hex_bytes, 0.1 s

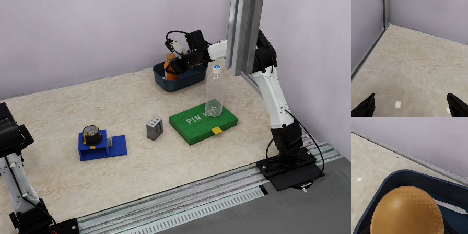R -20 819 1310, -65 58 50, 60 -1 80, 60. L -563 827 882, -32 40 86, 87 -24 44, 94. Camera 909, 0 64 77, 100 1 0

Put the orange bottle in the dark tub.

7ED8048038097EF8076B5800800800800800800000
